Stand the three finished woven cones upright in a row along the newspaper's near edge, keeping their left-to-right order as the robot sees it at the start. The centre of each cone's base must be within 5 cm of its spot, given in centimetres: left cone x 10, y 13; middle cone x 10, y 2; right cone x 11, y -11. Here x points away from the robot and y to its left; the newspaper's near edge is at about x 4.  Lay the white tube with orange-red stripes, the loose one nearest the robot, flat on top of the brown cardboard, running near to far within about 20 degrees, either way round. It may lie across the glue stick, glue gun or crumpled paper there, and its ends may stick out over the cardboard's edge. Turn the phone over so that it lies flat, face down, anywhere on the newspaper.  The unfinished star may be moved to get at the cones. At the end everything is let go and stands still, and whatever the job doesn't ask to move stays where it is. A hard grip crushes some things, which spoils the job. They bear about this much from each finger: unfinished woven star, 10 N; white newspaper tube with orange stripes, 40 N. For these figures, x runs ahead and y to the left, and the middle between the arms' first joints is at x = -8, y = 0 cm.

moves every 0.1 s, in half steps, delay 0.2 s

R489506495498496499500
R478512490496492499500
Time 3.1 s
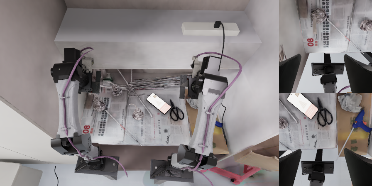C558 R560665347504586551600498495087 L444669356504590542600498494087

R452524477495482497492
R428528467495474497492
R402534456495464495487
R386540452496458493491
R376552445494456492486
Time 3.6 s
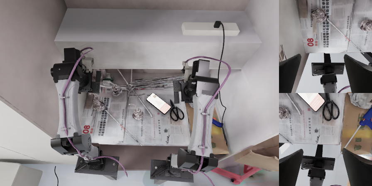C558 R551672342499589545600498507078 L444669356504590542600498494087

R376556445491456494490
R376558443489458493485
R376558445489460493490
R375560447491462494486
R377564449489464495491
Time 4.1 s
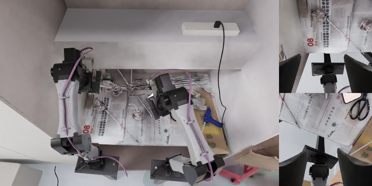C558 R524685329488594533589496545056 L444669356504590542600498494087

R386580462489468495489
R396592471489472495493
R417600485491480496493
R432604493493486496500
R451608506495494497500
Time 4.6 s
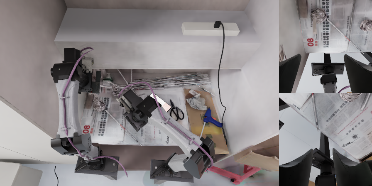C558 R500701320483596522573497569039 L444669356504590542600498494087

R462610511495496497500
R471604515
R474598514
R481574510
R486556505
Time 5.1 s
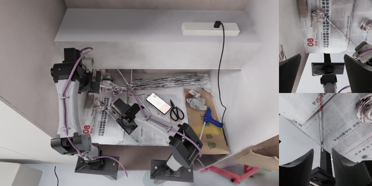C558 R490724323484597519570497572037 L444669356504590542600498494087

R489528501
R492514500
R494506500
R494504500
R494504498
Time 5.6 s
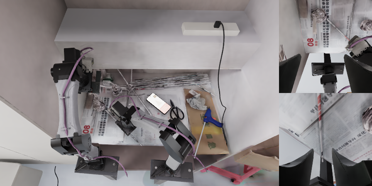C558 R489732324485597518570497572037 L444669356504590542600498494087

R494504500
R494504498
R496504499
hold
hold
hold
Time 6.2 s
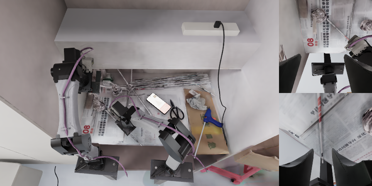C558 R488732325485597518570497572037 L444669356504590542600498494087

hold
R496510499
R493520502
R489536503
R486548505
R488548505
R495542505
R497530503500500500494
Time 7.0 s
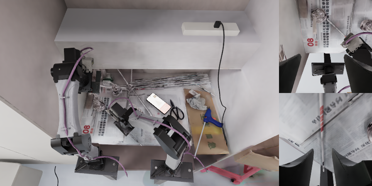C558 R486739326484597519569497572037 L444669356504590542600498494087

R499522502500500500494
R502512501
R502506501
R502506499500500500469
R502506499500500500469
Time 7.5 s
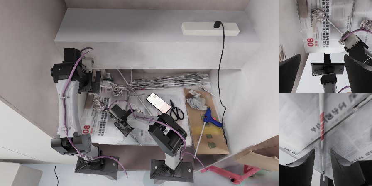C558 R485744326484597519569497572032 L444669356504590542600498494087

R503506497498500499486
R505506495
R503506495
R503506495
R506490491
R509476488
R513448483
R511418480
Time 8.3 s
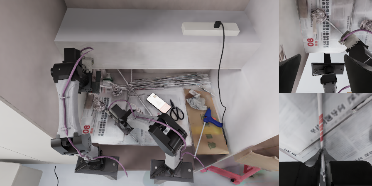C558 R485744327483597520569497572005 L444669356504590542600498494087

R501410490505500505496
R484412504510500511496
R475428516511502513496
R477444519511502513496
R478454519512502511496
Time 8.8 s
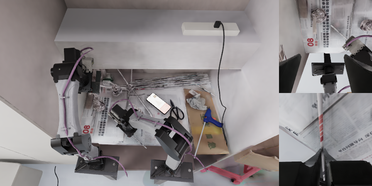C558 R490736321489598513568498573005 L444669356504590542600498494087

R479458517512502511496
R481458518512502511496
R481458518512502511496
R483464516510502509496
R489478510505502503496
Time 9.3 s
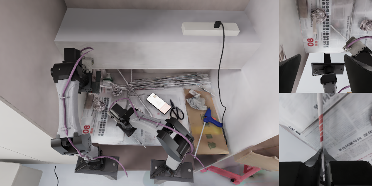C558 R489734321487598515568498573005 L444669356504590542600498494087

R497492503
hold
hold
hold
hold
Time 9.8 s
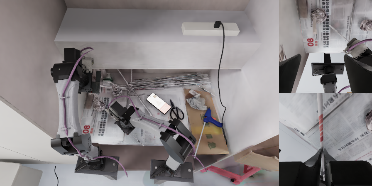C558 R487730323484597518569498573005 L444669356504590542600498494087

hold
hold
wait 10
R503490497500500500496
R505478495501500502496
R510446492503500505496
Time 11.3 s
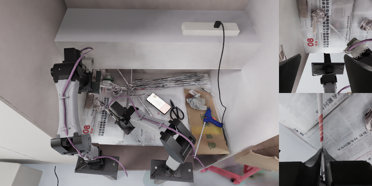C558 R487730323484597518569498572005 L444669356504590542600498494087

R513416489506502508496
R513374489513502514496
R514352487514504518496
R524342488516506519496
R532342490514508516496
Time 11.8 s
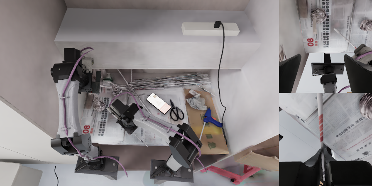C558 R491717319486597517569497572005 L444669356504590542600498494087

R557364502513518514496
R578384518513528512496
R610420539510542509496
R629444552509548506496
R644478550505550503496
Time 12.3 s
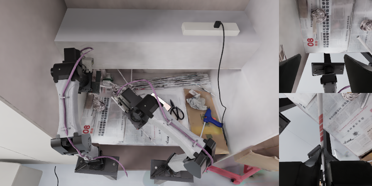C558 R502689318482595525577498564005 L444669356504590542600498494087

R649498539503544503496
R647530514498536501496
R643558492492530500496
R628580475489522501496
R620590467491518502496
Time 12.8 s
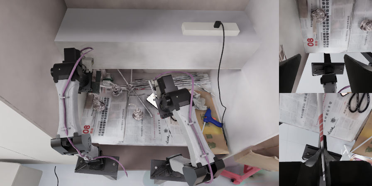C558 R533686329494595532596497527005 L444669356504590542600498494087

R612598459491514504496
R611600456491512504496
R607602453491510504496
R605602455491510502496
R594600458491506502496
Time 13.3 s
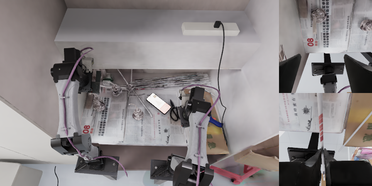C558 R560705323502597525600497503005 L444669356504590542600498494087

R584598462491504504496
R567592466492502506496
R553588470494500507496
R535582476496498507496
R524576479496496507496
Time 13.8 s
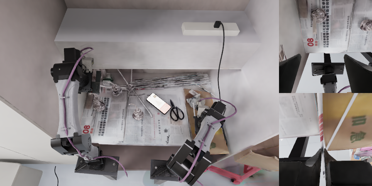C558 R581723317506598519599496491005 L444669356504591542600498494087

R508560484498496508496
R495550486500496508496
R490532489500496506496
R488522491500496506496
R488516491502498507496
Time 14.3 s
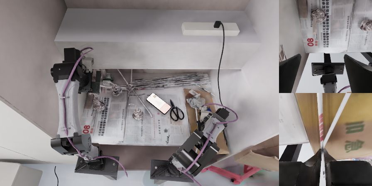C558 R587733316505598517599496491005 L444669356504591542600498494087

R488516491502498507496
R488516491502498507496
R488516491503498505496
R489512493
R494504498
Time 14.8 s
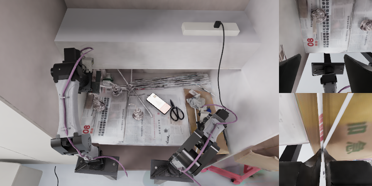C558 R587735315504599517600497491005 L444669356504591542600498494087

hold
hold
hold
hold
R500498500500500500515 L510504501504500501500
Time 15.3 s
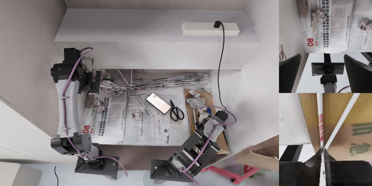C558 R586736314502598517600499492005 L444669356504591542600498494087

R500498500500500500515 L523510500508498500500
R500486500500500500513 L548518498518498501488
R501474498 L568518493527494501488
R497448503 L581526490535490501482
R499426512505498495500 L581536492539486500489
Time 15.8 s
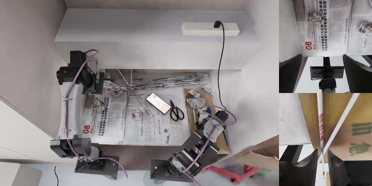C558 R585736314502598517600499492019 L449673357505588547600499491079

R475422531518492486505 L562554502543480501485
R448428542525486482505 L542564513548476500490
R402442553533478484506 L512574524551474501487
R369460551536476489500 L495578528551476501493
R353476549540476496507 L482576530549478502491
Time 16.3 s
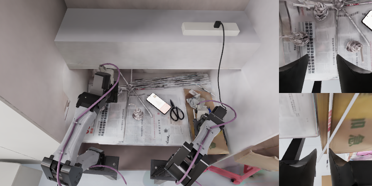C558 R579723317508596527600492500025 L467683360505567574600501492054

R355480549545478501505 L480576530545480503494
R358490546543480509510 L481570534539480500494
R361498542542482515507 L484568537534480496500
R363508541538482522513 L486562544527480492500
R364514539537480526509 L490566545517480490500
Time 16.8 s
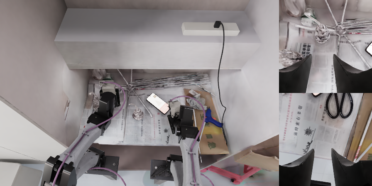C558 R548717330497579561595484526036 L467697369497533594600496504042

R371522537531478531515 L491552535509482488500
R374528533524476533511 L491538527507484489500
R394534526515476531513 L491518512504490491500
R407544515506476526507 L491510504502494494500
R431540505499480520507 L494502498
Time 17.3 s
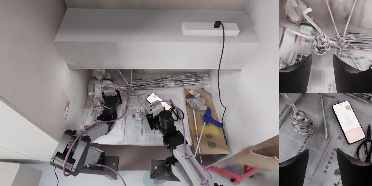C558 R519716342467549581590490543058 L467707378490520597599489512041

R445532496496484515500 L496500501
R467520493496490509500 L494500500
R479516493495494505500 L494500500
R487514493493496502500 L494502498
R489512493493498502500 L494502500
